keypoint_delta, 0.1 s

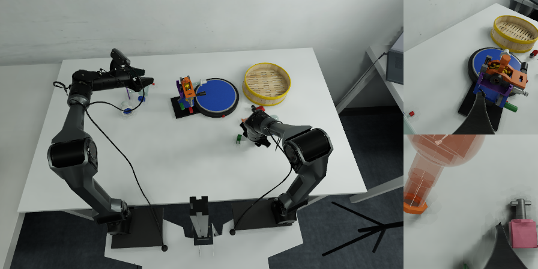R 217 907 449, 19 96 18, 71 -1 -70, 37. L -215 658 585, 72 46 51, 63 -13 -77, 54. Camera 924, -1 89 46, 100 1 0

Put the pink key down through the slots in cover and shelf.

R500500500503500497497500504 L500500500503500496498501503
